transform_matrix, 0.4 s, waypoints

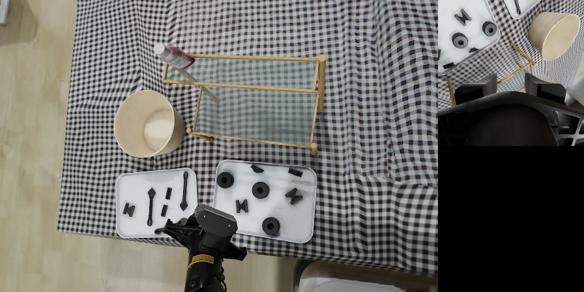R 195 -287 510, 100 3 -7, -3 100 4, 51. L 217 422 319, 52 29 -80, 30 82 49, 41. Camera 296 211 931, 11 31 -95, 8 -95 -30
right matrix: -0.070 -0.030 0.997 0.195 0.035 0.999 0.032 -0.287 -0.997 0.037 -0.069 0.510; gripper: 0.051
left matrix: -0.798 0.301 0.522 0.217 0.497 0.819 0.288 0.422 -0.341 0.489 -0.803 0.319; gripper: 0.041

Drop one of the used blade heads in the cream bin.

right matrix: -0.055 -0.030 0.998 0.195 0.033 0.999 0.032 -0.287 -0.998 0.035 -0.054 0.518; gripper: 0.050
left matrix: -0.823 0.487 0.292 0.182 0.555 0.799 0.233 0.453 -0.120 0.354 -0.928 0.214
